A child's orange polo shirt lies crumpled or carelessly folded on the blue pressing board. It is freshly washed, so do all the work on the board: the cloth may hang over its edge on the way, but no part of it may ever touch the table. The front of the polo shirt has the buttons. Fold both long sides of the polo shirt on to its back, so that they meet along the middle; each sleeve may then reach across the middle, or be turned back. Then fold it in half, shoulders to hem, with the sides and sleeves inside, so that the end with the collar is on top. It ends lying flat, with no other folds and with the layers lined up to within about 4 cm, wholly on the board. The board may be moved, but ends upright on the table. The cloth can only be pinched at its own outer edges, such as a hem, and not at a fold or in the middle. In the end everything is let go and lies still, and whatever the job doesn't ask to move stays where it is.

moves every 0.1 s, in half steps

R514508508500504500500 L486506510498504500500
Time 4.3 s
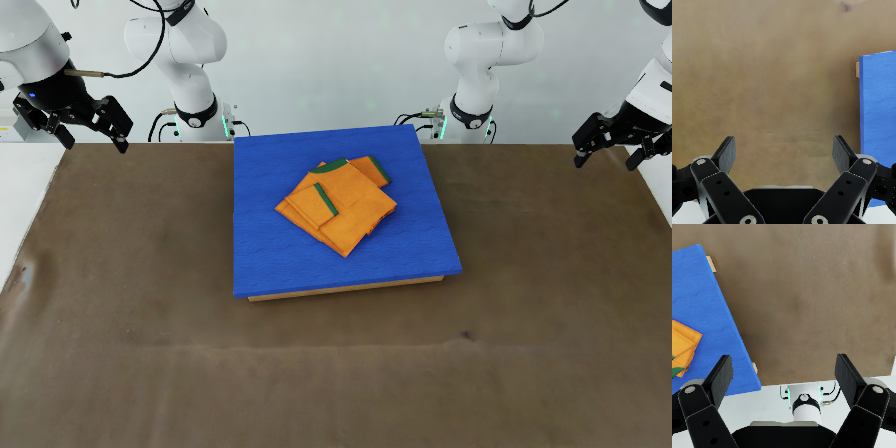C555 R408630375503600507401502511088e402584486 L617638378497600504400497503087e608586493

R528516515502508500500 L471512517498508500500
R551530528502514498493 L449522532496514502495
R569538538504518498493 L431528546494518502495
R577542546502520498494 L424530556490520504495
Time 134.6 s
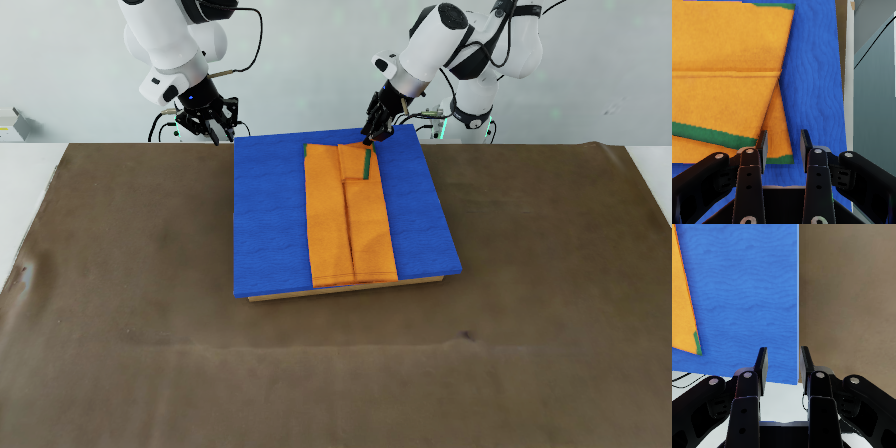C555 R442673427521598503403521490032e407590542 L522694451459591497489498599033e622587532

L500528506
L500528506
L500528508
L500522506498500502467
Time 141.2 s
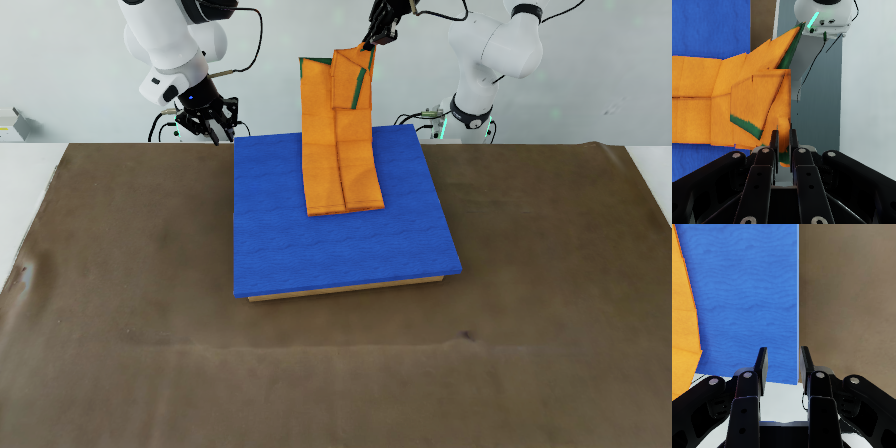C555 R442673427521598503403521490032e407590542 L520647478457590509488484598012e638600552

L487516464540502507490
L479520457552504510490
L471520453558506510490
L463514451558508510490
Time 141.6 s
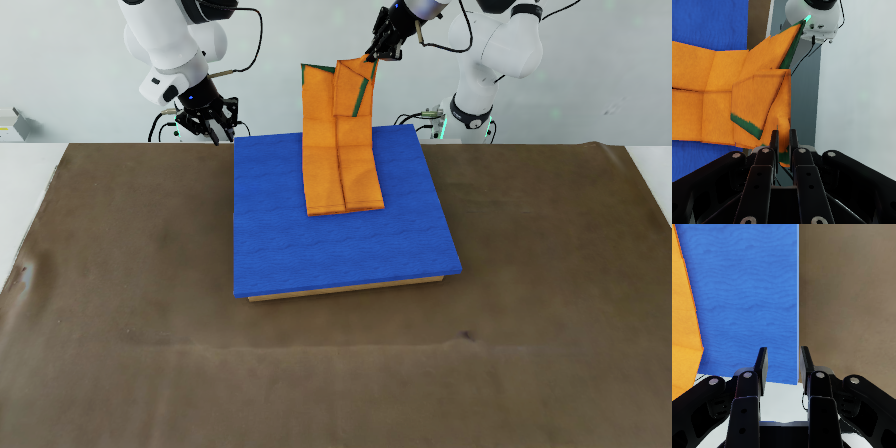C555 R442673427521598503403521490032e407590542 L522651472453585525486465593012e634595544

L460508447558508512490
L464498433558508512490
L470492419558508512490
L477488403556508512490
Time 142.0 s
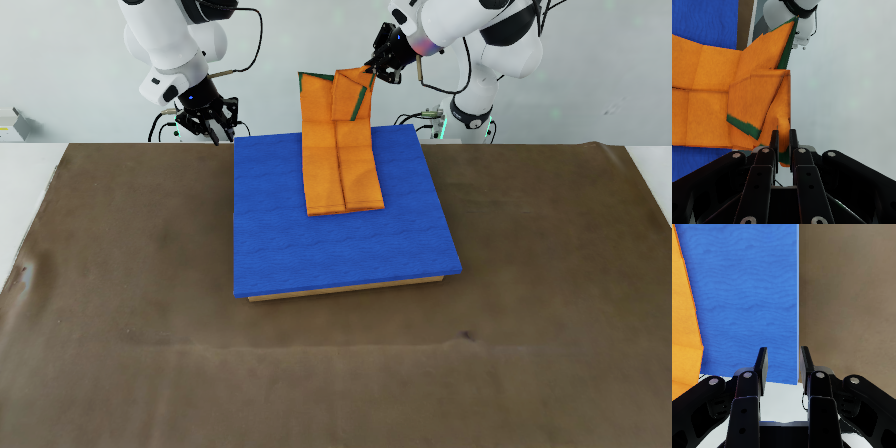C555 R442673427521598503403521490032e407590542 L522652464450574546488442580012e625587529

L477490393552508512490
L475494407540506511490
L475510409538506509490
L479524411536506509490
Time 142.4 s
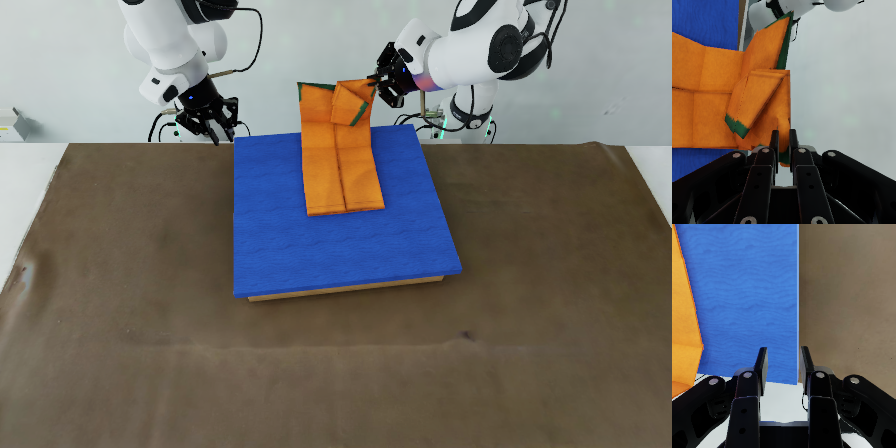C555 R442673427521598503403521490032e407590542 L522652453449561560491426567012e615584513

L483530411536504511490
L485542404536504511490
L487550400536504511490
L487554400536504509490
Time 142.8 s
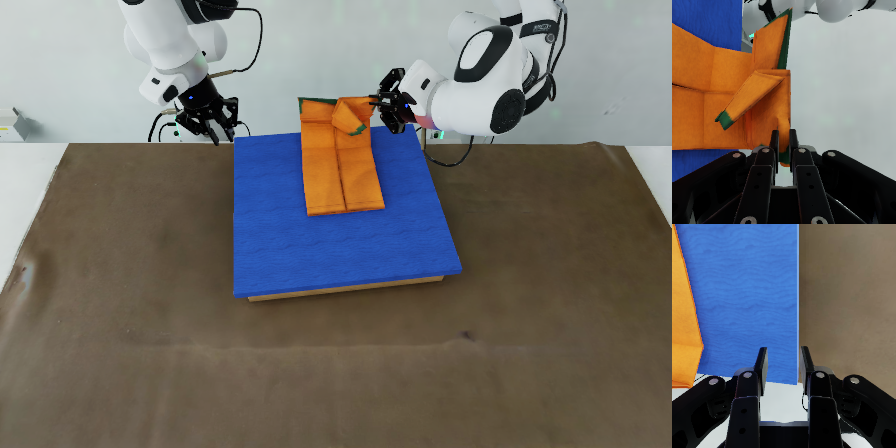C555 R442673427521598503403521490032e407590542 L524657442447549569493416554012e604585498

L487562400534504509490
L487570400534504509490
L487572404532504511490
L489576404532502511490
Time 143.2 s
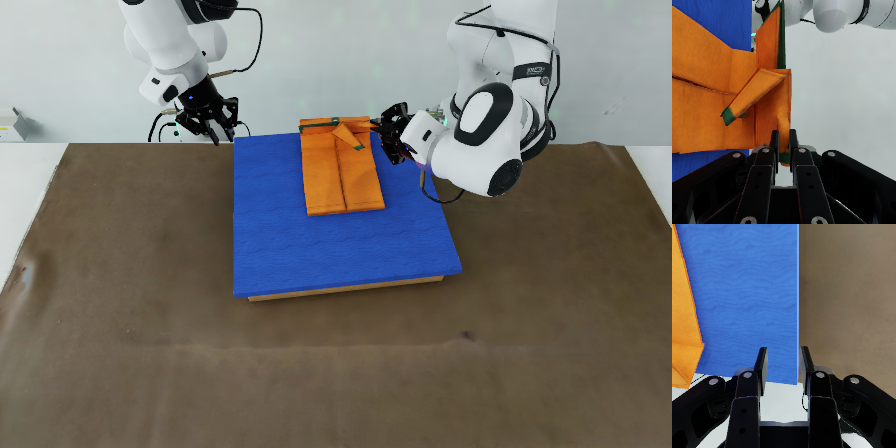C555 R442673427521598503403521490032e407590542 L524665431446536576495408540012e594591481

L491578404532502511490
L493576406530502509490
L493572408528504509490
L493566416524504509490
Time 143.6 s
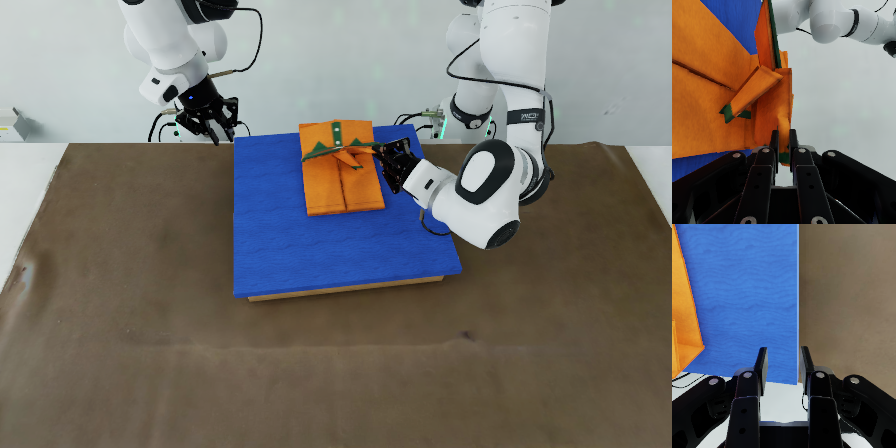C555 R442673427521598503403521490032e407590542 L526674421445524580497404526012e587602465

L490558426520504509490
L490550436516504508490
L488542446514504506490
L487534458512502506490
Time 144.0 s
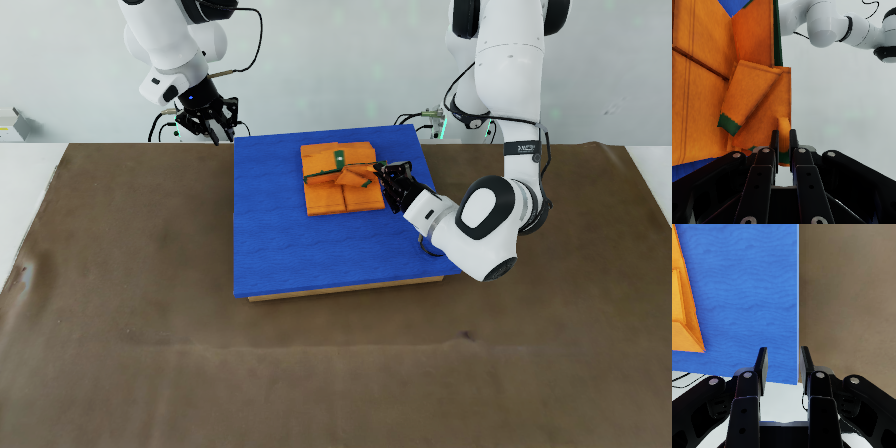C555 R442673427521598503403521490032e407590542 L527679413445517582499402520012e585611456

L487530464512502504490
L487528468512502504490
L487528468510502504490
L487530468510500504490
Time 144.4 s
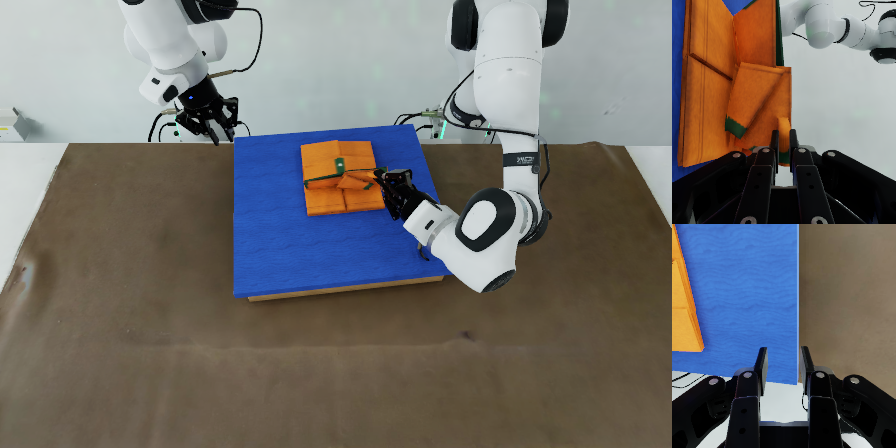C555 R442673427521598503403521490032e407590542 L527680410446515582500402518012e585615452

L487530470510500504490
L487530472510500504490
L487528478510500504490
L487524482508502504490
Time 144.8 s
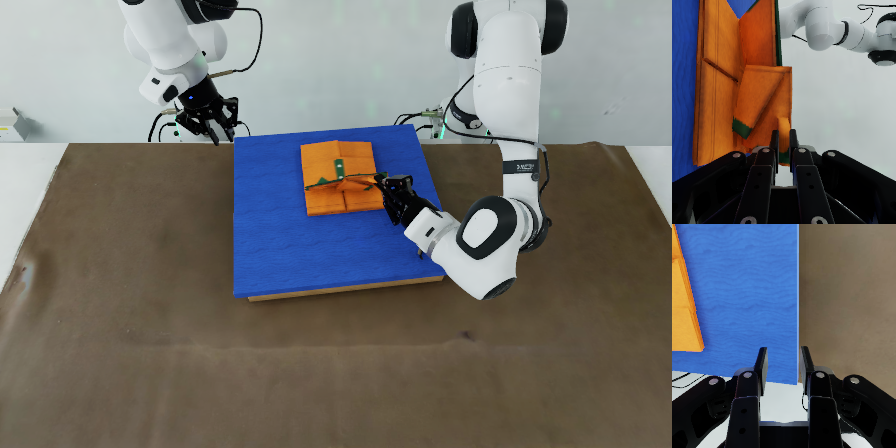C555 R442673427521598503403521490032e407590542 L527682408445514583500401517012e585617450

L486522484508502504490
L486520486508500504490
L486520488508500502490
L486520488508500502490
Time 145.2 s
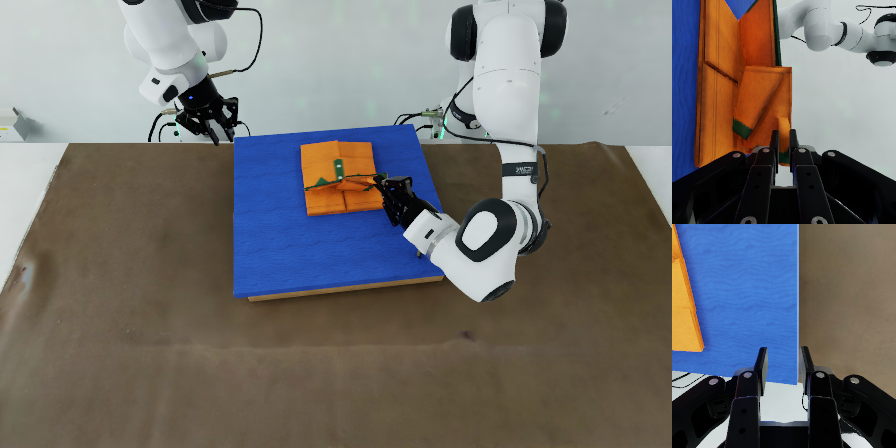C555 R442673427521598503403521490032e407590542 L526682407445513583501401516012e585618449

L488522490506500502490
L492520492
L496516496
L496518498
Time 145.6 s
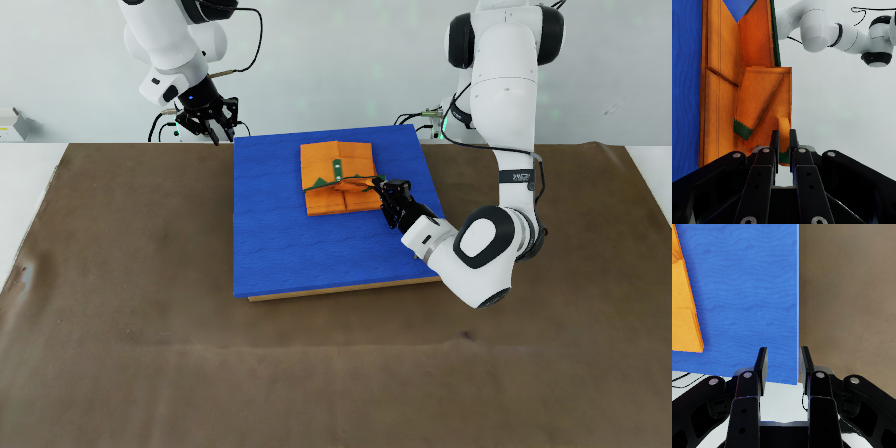C555 R442673427521598503403521490032e407590542 L526682406446510583502401514012e584621448

L496518500
L496518500
L496518500
L496518500
L496518500
L496518500
L496518500
L496518500
L496518500500500500514
L496518500500500500515
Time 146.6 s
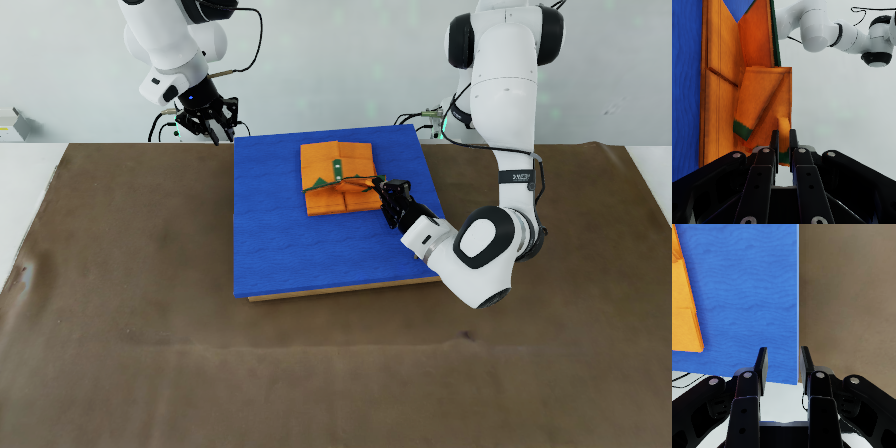C555 R442673427521598503403521490032e407590542 L526682406446510583502401513016e584621448

L496518500500500500514
L496518500500498500506
L496520500
L496520500
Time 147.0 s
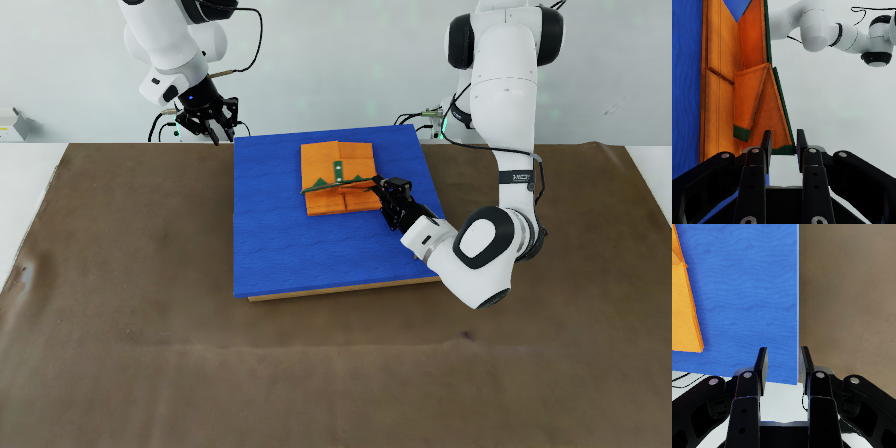C555 R442673427521598503403521490032e407590542 L526682406446510583502401513026e584621447

L496520500
L496520500
L496520500
L496520500
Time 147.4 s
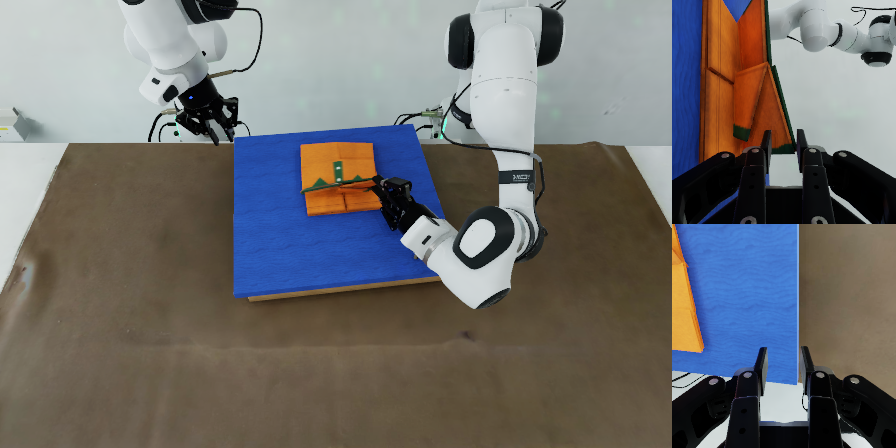C555 R442673427521598503403521490032e407590542 L526682406446510583502401513026e584621447

L496520500
L504518486
L515516472
L527500455494498496500
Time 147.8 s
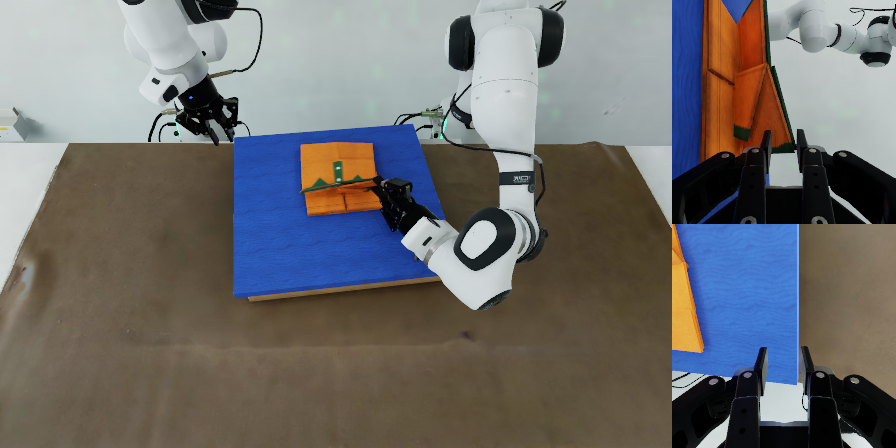C555 R442673427521598503403521490032e407590542 L526682405446510583502401513026e585622447

L540484439490500492500
L500500500500500500500
L500500500
L493498520
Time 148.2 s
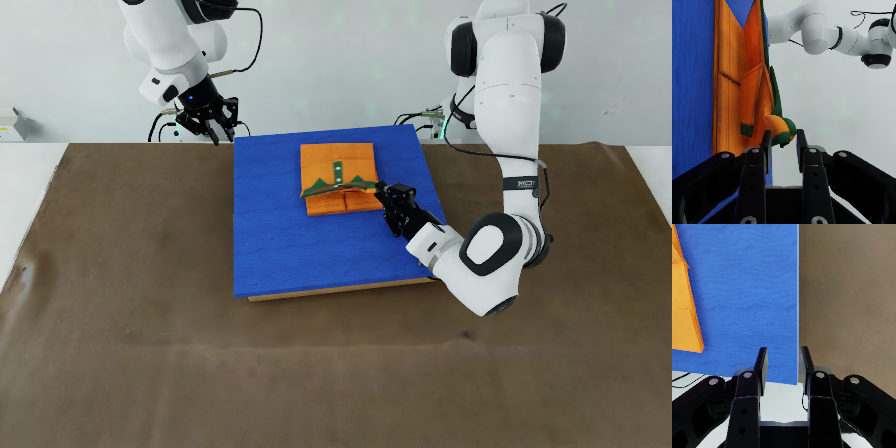C555 R442673427521598503403521490032e407590542 L527682402445511583502401514026e586624445

L491496520
L493498518
L498498516
L498498516
L498498516
L498498516
L498498516
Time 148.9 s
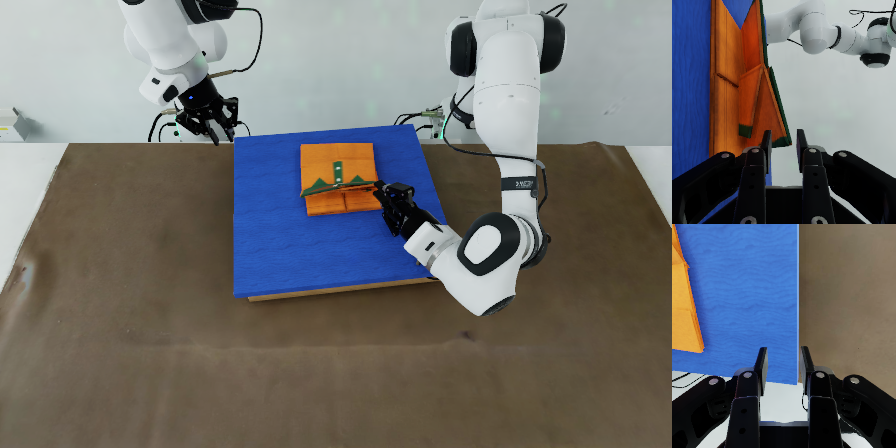C555 R442673427521598503403521490032e407590542 L527682403445510583503401514026e586624445

L502496510502500500524
L504494506502500500524
L510488494502500500512
L518482485
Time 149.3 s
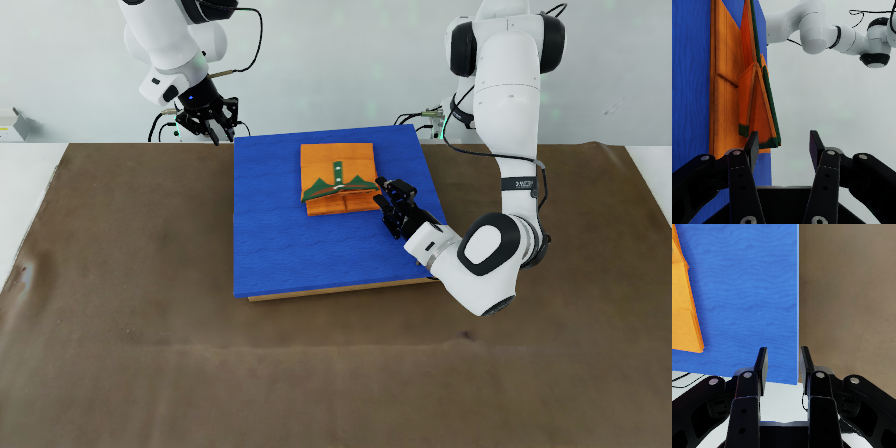C555 R442673427521598503403521490032e407590542 L527682403445510583503401514050e586624445

L523468477496500496486
L527456469490500492500
L525434471478500485504
L523416477471502479506
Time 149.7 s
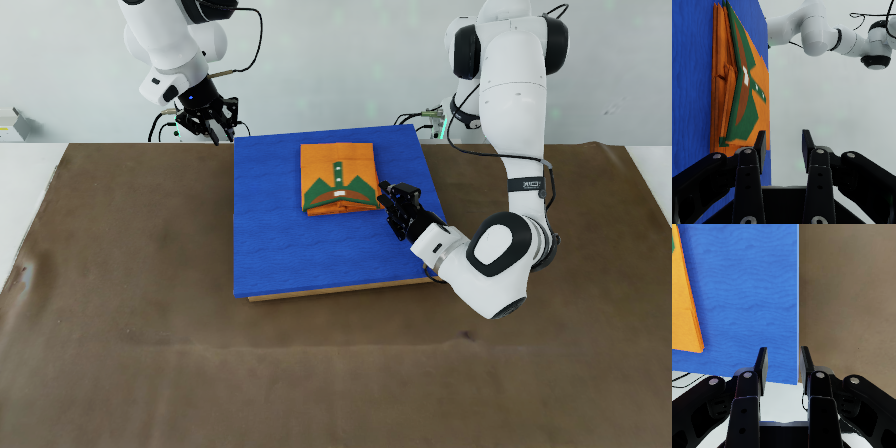C555 R442673427521598503403521490032e407590542 L529678398445514582501402517039e587624445

L524400497471504477515
L528390513471504477509
L525404525479502481513
L525422531484500486500
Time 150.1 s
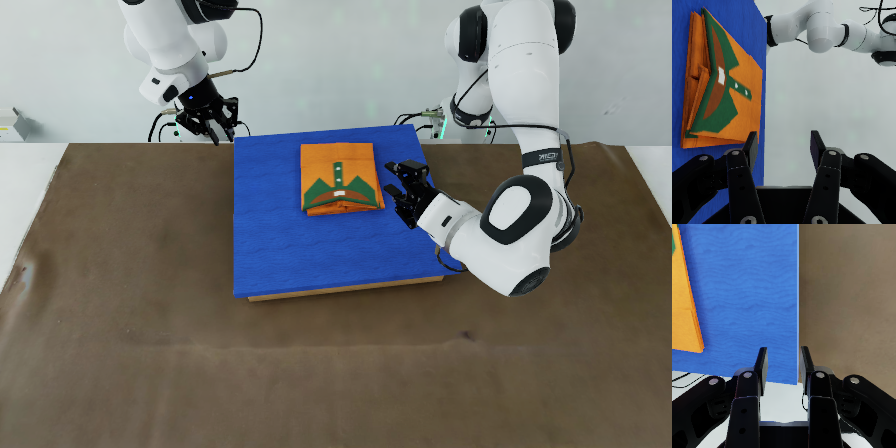C555 R442673427521598503403521490032e407590542 L530664397447526581495404528053e589617449

L521454527490500490500
L519478525494500492500
L517490523496500494500
L517494521496500494500
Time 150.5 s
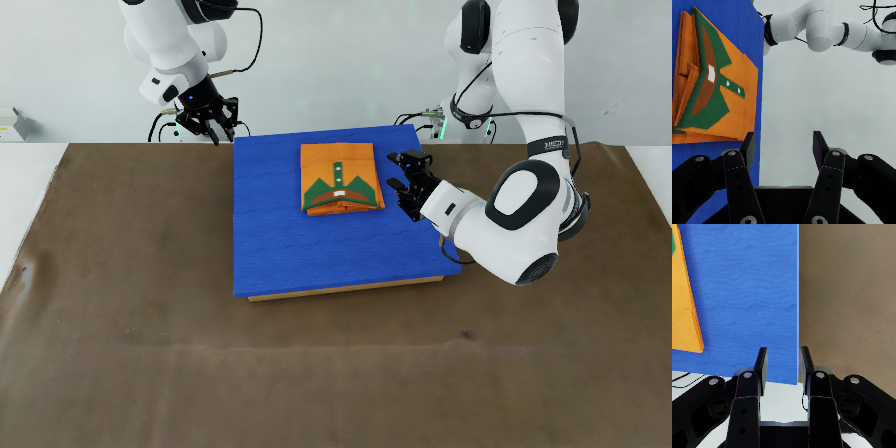C555 R442673427521598503403521490032e407590542 L531661398447528580494404529056e589614451

L515492518496500494500
L515490518496500494500
L514488516494500494500
L510486514
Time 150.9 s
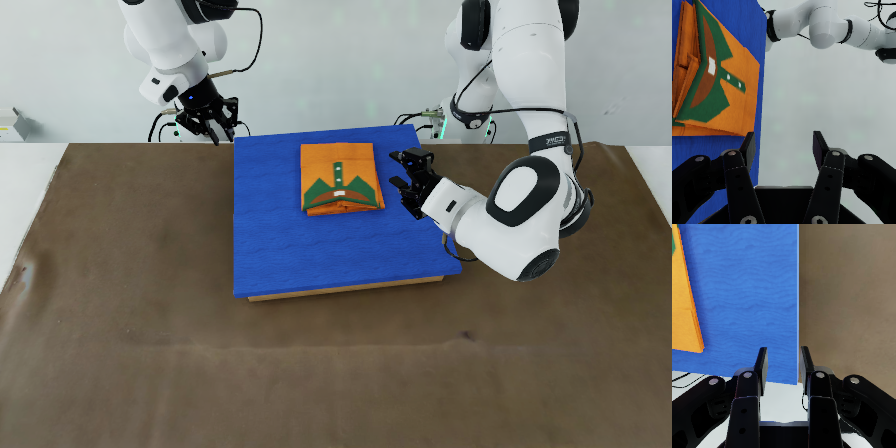C555 R442673427521598503403521490032e407590542 L532661400449530580491405529056e589613452

L506490508
L502496504
L500504500
L500508498
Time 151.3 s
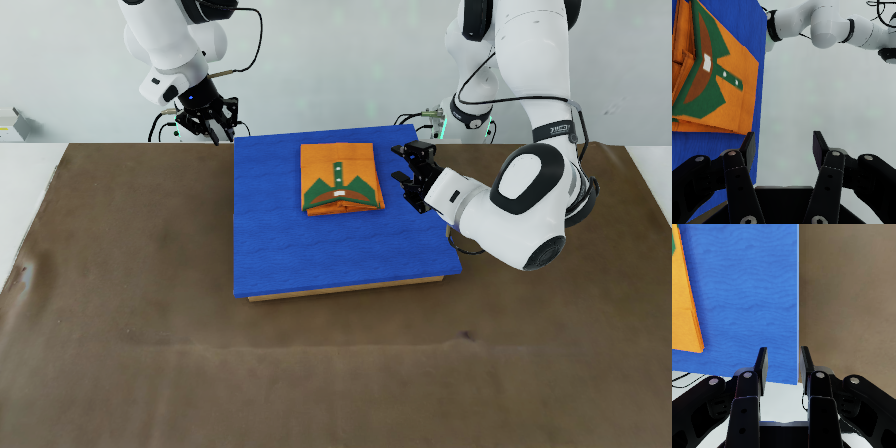C555 R442673427521598503403521490032e407590542 L533659401448531580490405531056e589610455

L498508496
L498506496
L498504496
L498502496
L500502496
L500502494
L500502494
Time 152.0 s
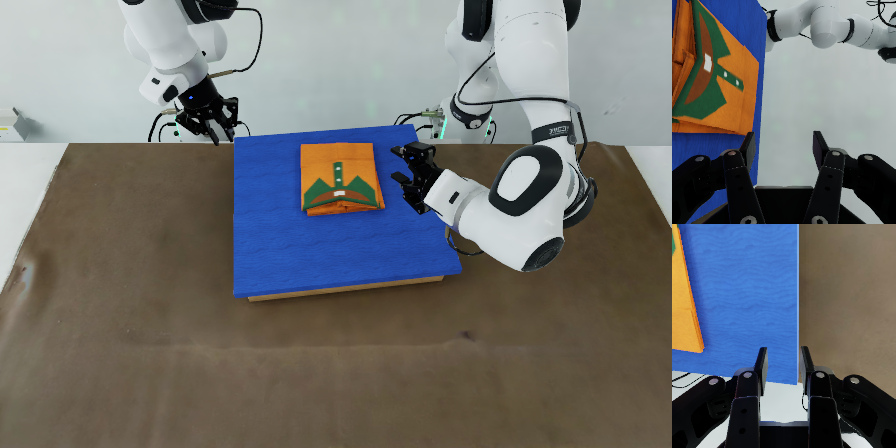C555 R442673427521598503403521490032e407590542 L533660401448531580491405531056e589610455

L500502494
L500500494
L500498496
L500498496
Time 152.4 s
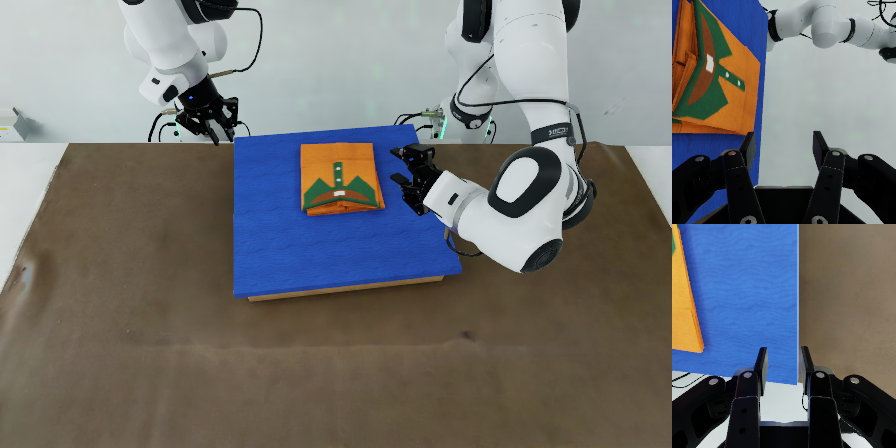C555 R442673427521598503403521490032e407590542 L533660401448531580491405531056e589610454

hold
hold
hold
hold
